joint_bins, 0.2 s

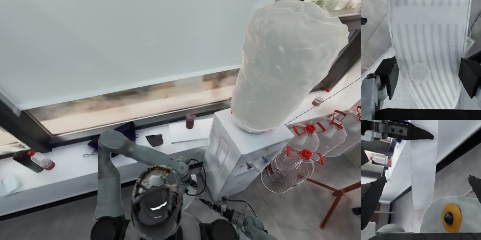R joints -147 32 64 123 93 -19 -45, 202 -181 456, 46 85 -25, 15 -35 -92, 91. L joints 129 79 -95 -115 7 -13 47, 281 -122 446, 1 -28 -96, 48 84 -24, 61. Camera -65 -62 1529, 64 3 -77, 4 -100 0

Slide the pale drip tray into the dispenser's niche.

128 128 128 128 128 128 128 254 128 128 128 128 128 128 128 55
